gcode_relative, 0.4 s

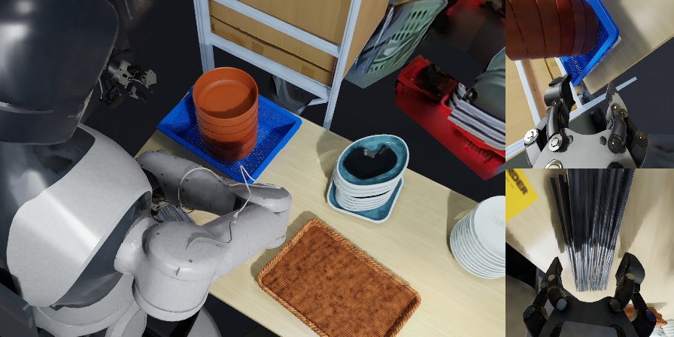R 218 39 12, 3 7 -100, 94 -33 0, 103. L 454 236 147, 26 -74 -62, -43 49 -76, 56. Camera -134 -463 1277, 41 25 -88, 52 -85 0

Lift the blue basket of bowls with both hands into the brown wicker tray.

T1 G91 G1 X-1.3 Y-1.2 Z35.4 A0.0 B0.1 C0.3 S108.2
T2 G91 G1 X-1.4 Y-9.1 Z-8.9 A7.7 B-4.7 C-12.8 S55.3
